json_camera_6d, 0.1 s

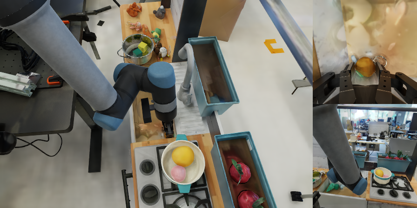R 46 107 771, 11 68 72, -13 -71 69, 41. Camera 669, 1 -46 -89
{"arm": {"position": [0.046, 0.107, 0.771], "rotation": [-0.985, 0.171, -0.010, -0.130, -0.711, 0.691], "gripper": 0.041}}

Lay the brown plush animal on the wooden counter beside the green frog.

{"arm": {"position": [0.046, 0.108, 0.774], "rotation": [-0.985, 0.171, -0.012, -0.131, -0.712, 0.690], "gripper": 0.041}}
